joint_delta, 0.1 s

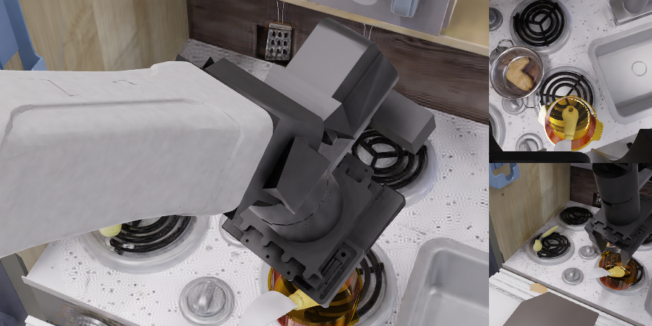R joints -18 90 52 -27 1 2, 300 -99 109, 41 -15 -90, -34 -94 0, 53. Camera 1 -179 645, 57 24 -78, 39 -92 0

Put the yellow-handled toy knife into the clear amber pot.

R502425542372499497497
